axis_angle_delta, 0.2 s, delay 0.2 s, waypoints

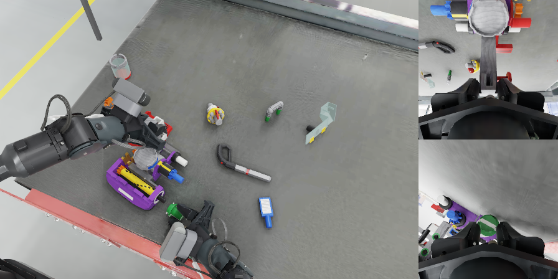R 291 -56 28, 45 77 -46, -84 18 -51, 22. L 437 63 171, 68 -17 -72, 24 97 -1, 26. Camera 131 -195 760, 46 17 -87, 35 -94 0

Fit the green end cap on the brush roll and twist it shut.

right position: 0.6 0.3 0.4; rotation: 0.89 -0.11 -0.45 1.9; gripper: 0.0
left position: 0.0 0.1 0.0; rotation: -0.76 -0.57 -0.30 0.3; gripper: 0.0
